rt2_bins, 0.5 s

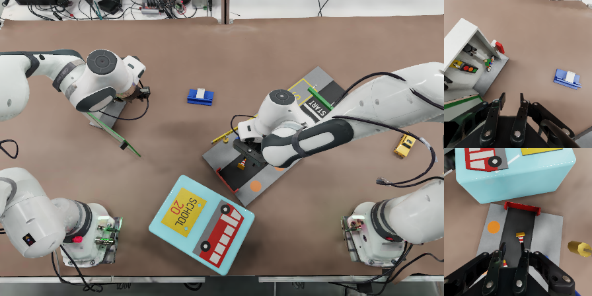R 223 -81 80, -21 16 -97, 62 79 0, 37. L 436 353 166, 28 10 -96, 18 -98 -5, 35. Camera -80 21 1045, 34 1 -94, 0 -100 -1

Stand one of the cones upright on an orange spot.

0 128 128 128 128 128 128 145 135 150 127 140 104 176 147
